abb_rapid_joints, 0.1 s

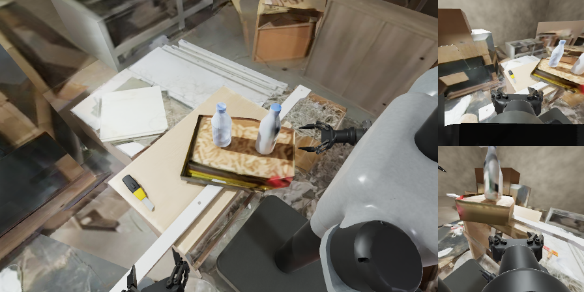R joints -26 -7 -94 131 17 33 45, 253 -221 20, 82 43 -37, 52 -84 17, 89. L joints 134 -47 -113 -123 -52 34 50, 300 439 204, 74 -34 -58, -42 -91 -1, 89. Camera 128 412 802, 36 -42 -83, -75 -66 0
T_ROB_R: MoveAbsJ [-25.9,-6.9,-94.2,131.2,17.3,32.5,45.3], vmax, fine, tool0;
T_ROB_R: g_MoveTo 89.4;
T_ROB_L: MoveAbsJ [133.9,-47.4,-112.9,-123.1,-51.7,34.3,50.0], vmax, fine, tool0;
T_ROB_L: g_MoveTo 89.4;

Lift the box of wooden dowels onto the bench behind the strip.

T_ROB_R: MoveAbsJ [-32.0,3.2,-94.8,130.3,10.8,32.3,56.1], vmax, fine, tool0;
